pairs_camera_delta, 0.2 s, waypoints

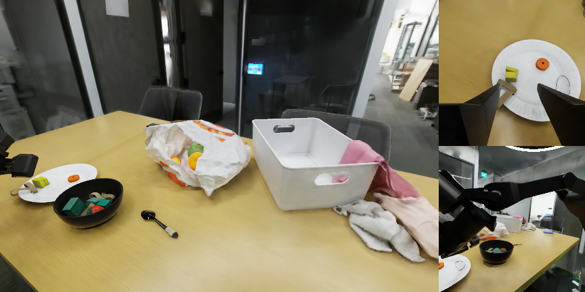R -599 76 651, -3 34 94, 100 3 2, 51. Camera 455, 0 -90 -44

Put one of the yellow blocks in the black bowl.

position x=-12 y=-1 z=+10 rotation rx=+2.1 ry=-0.4 rz=-0.3 grip=+1
